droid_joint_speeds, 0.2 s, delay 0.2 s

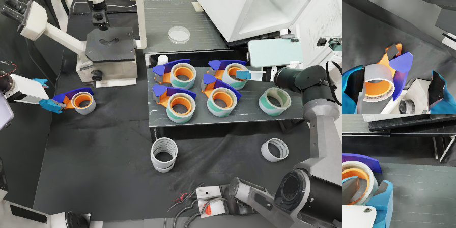R joints -27 75 -61 29 43 93, 389 -388 189, 71 -8 -70, -7 -100 5, 42. L joints 23 105 -94 -12 67 43, 453 330 85, 36 -14 -92, 85 45 27, 82. Camera -3 5 714, 45 -14 -88, -18 -98 7

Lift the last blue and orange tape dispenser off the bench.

[0.00, 0.00, 0.00, 0.00, 0.00, 0.00, 0.68, -0.01, 0.15, -0.08, 0.00, 0.04, 0.07, 0.40]
